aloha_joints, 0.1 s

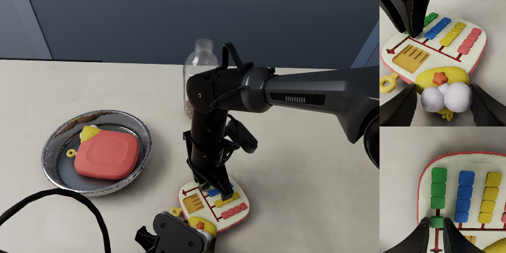R joints 45 123 -85 7 64 100, 285 -36 32, -4 1 -100, -88 -46 3, 13. L joints -82 121 -34 -61 -53 6, 175 -24 26, 74 -44 -51, -51 -86 1, 55. Camera 0 7 509, 68 -2 -73, 3 -100 4
[-1.434, 2.105, -0.585, -1.072, -0.923, 0.113, 0.55, 0.791, 2.148, -1.479, 0.114, 1.114, 1.752, 0.13]

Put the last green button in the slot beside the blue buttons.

[-1.434, 2.105, -0.585, -1.072, -0.923, 0.112, 0.14, 0.782, 2.136, -1.459, 0.115, 1.099, 1.740, 0.00]
